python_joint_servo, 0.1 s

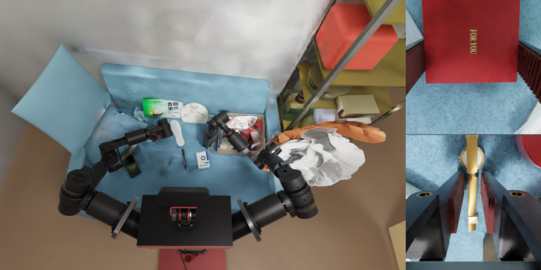R joints -49 88 73 -68 24 90 -2, 491 -102 22, 9 4 -100, 68 -74 3, 17. L joints 32 85 -35 -55 -33 85 -129, 580 252 29, 27 25 -93, 88 -45 13, 76. Camera -178 -43 1491, 46 -1 -89, 0 -100 2
right.servo_j([-0.864, 1.529, 1.277, -1.182, 0.423, 1.573, -0.030])
right.gripper.move(0.017)
left.servo_j([0.560, 1.489, -0.614, -0.958, -0.579, 1.484, -2.244])
left.gripper.move(0.076)

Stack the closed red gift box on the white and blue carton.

right.servo_j([-0.859, 1.528, 1.278, -1.190, 0.424, 1.587, -0.026])
right.gripper.move(0.006)
left.servo_j([0.560, 1.484, -0.617, -0.973, -0.581, 1.494, -2.243])
left.gripper.move(0.059)
